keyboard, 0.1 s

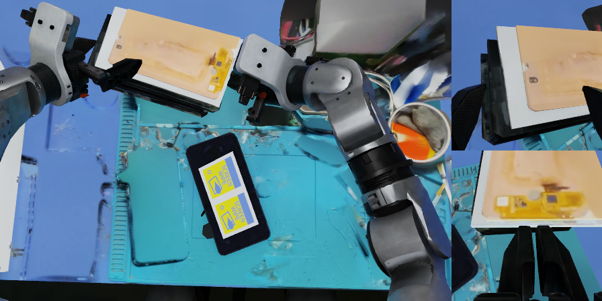R -14 640 217, -79 56 26, 32 1 95, 2. L -174 614 253, 55 61 57, 83 -30 -47, 82. Camera 704, -3 98 18, 100 3 0

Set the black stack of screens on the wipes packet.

R> d1 r1 s1
